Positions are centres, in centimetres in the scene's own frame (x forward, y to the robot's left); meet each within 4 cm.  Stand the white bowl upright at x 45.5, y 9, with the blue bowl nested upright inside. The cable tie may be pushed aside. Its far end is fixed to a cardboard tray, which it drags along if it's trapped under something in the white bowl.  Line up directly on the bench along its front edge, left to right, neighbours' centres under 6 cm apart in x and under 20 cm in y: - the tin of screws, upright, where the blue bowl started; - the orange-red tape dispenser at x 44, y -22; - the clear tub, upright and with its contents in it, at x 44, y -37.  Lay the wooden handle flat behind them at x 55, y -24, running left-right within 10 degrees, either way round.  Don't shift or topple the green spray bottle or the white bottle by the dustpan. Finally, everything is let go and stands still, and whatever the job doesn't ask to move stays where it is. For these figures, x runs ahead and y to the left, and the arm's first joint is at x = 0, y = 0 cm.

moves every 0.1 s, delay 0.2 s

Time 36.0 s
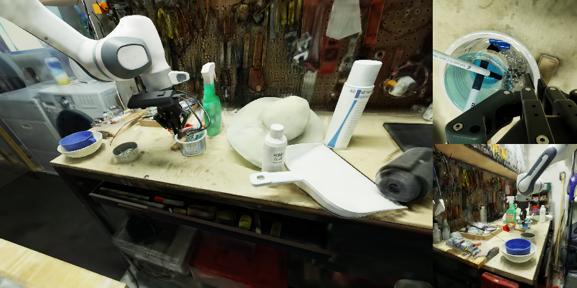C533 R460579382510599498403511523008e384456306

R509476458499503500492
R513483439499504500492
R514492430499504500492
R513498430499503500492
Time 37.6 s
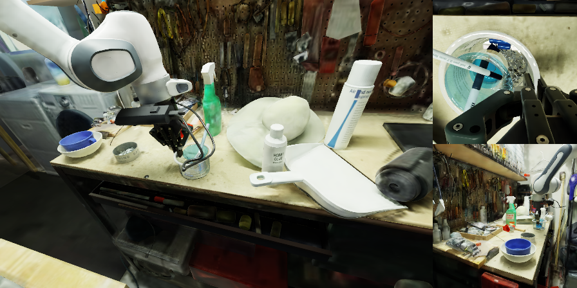C533 R465579356510600498405510528008e381451294

R502501501
R502501501
R502501501
hold
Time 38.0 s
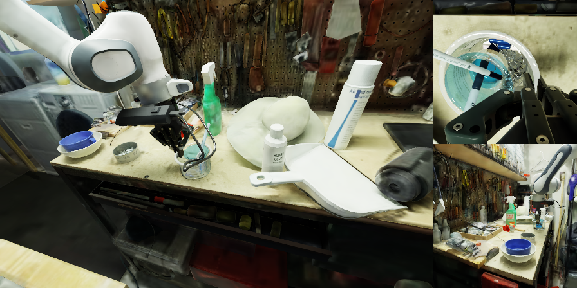C533 R465579356510599498405510528008e381451294

hold
hold
hold
hold
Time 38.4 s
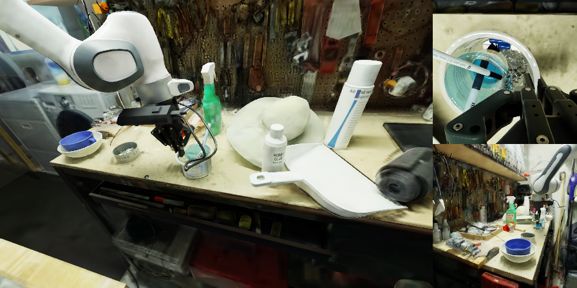C533 R466579356510599498405510528008e381451295

R499500500499500500514
R499500500499500500511
R499492500499500500511
R499484499499500500509
R498462501500501500500
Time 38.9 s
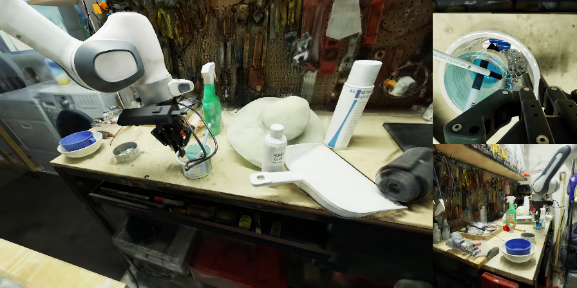C533 R466579356510599497405510528015e381451295

R496444503
R489442519500507502500
R483448534501511502500
R475469556502518504540
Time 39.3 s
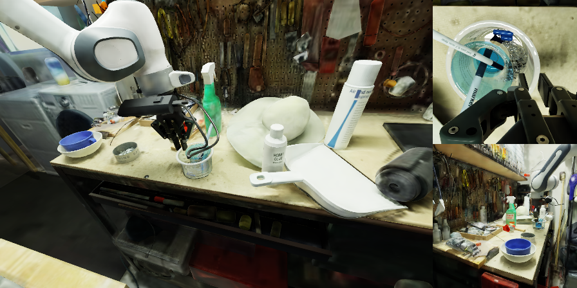C533 R467570359510599497405511528019e380451294

R470489573502522506540
R470502582502525507540
R473510587501526507540
R479511579500524506536
